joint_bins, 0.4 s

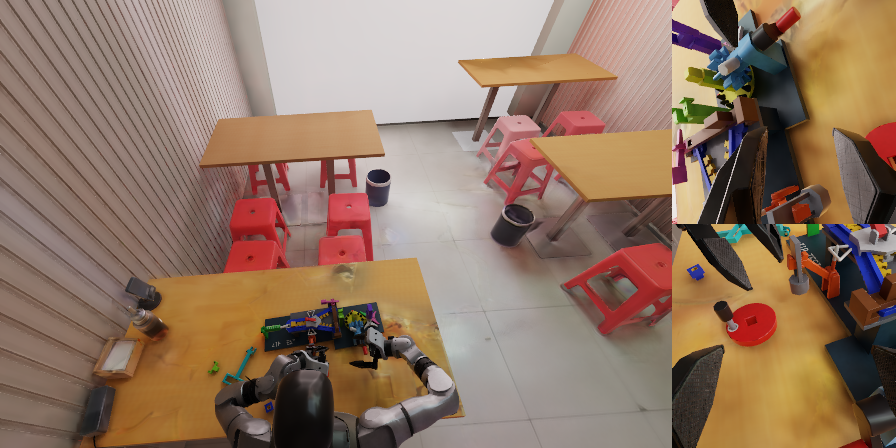R joints -54 -82 80 2 74 -20 53, 246 -114 105, 15 92 -37, 96 -22 -15, 81. L joints -45 44 -48 -49 18 52 -54, 234 -23 108, 35 -66 -66, -76 21 -61, 36. Camera -74 -67 1085, 67 -2 -74, -6 -100 -3

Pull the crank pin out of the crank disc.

140 174 141 115 63 125 57 255 222 135 217 158 49 50 124 113
